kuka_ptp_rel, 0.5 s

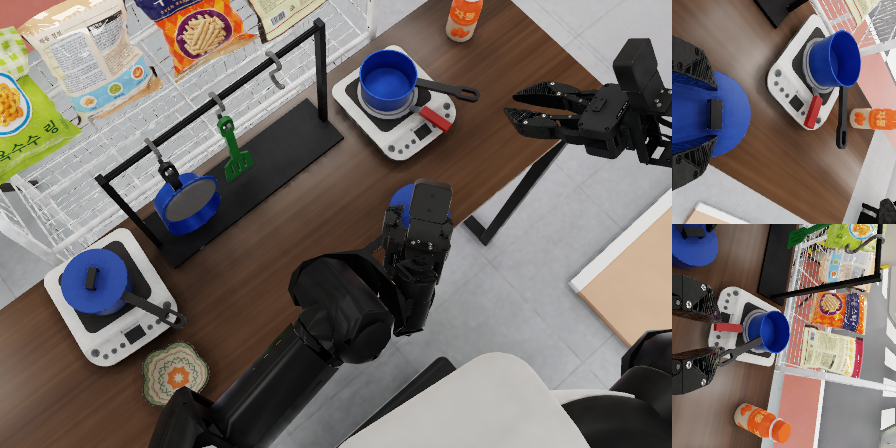R joints 82 -45 -67 -135 -68 27 12, 345 -449 206, 80 19 -57, 22 -97 0, 24. L joints -46 2 -78 -99 80 50 50, 340 -272 85, 41 -57 -71, -81 -59 0, 46. Camera 174 47 1040, 24 -21 -95, -66 -75 0

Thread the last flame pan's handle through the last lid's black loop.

R: GRIP(24.6)
L: PTP_REL {A1 -2.10, A2 -0.77, A3 -2.41, A4 2.28, A5 1.05, A6 -2.36, A7 -0.87}
L: GRIP(0.9)
